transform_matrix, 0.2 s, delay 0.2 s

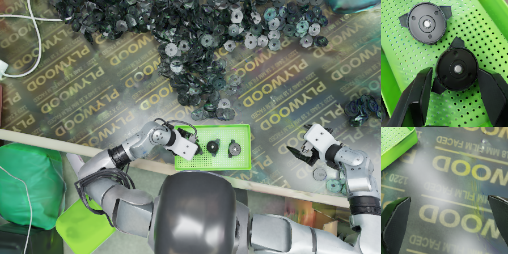R 220 -263 103, 35 52 -78, 82 -57 -1, 75. L 157 47 34, -16 -62 -77, -92 37 -11, 45. Camera 144 13 851, 10 6 -99, 12 -99 -5
right matrix: 0.450 0.823 0.348 0.220 0.637 -0.568 0.521 -0.263 0.626 -0.012 -0.780 0.103; gripper: 0.075
left matrix: -0.357 -0.921 -0.157 0.157 -0.690 0.373 -0.620 0.047 0.630 -0.113 -0.769 0.034; gripper: 0.045

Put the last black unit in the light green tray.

right matrix: 0.448 0.823 0.348 0.220 0.638 -0.568 0.521 -0.263 0.626 -0.011 -0.779 0.103; gripper: 0.076
left matrix: -0.352 -0.924 -0.151 0.156 -0.693 0.366 -0.621 0.047 0.629 -0.114 -0.769 0.032; gripper: 0.060
